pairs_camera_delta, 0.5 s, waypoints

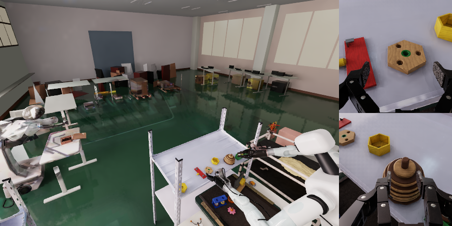R 662 399 1563, -87 20 45, 31 -49 81, 37. L 370 532 1464, -30 -15 94, 95 -9 29, 89. Camera 1421, 0 -91 -42

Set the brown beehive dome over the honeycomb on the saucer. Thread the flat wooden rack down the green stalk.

R: position x=-2 y=-1 z=+0 rotation rx=+0.1 ry=+0.0 rz=-0.1 grip=-1 | L: position x=+7 y=+7 z=+5 rotation rx=+0.1 ry=+0.2 rz=-0.8 grip=+1
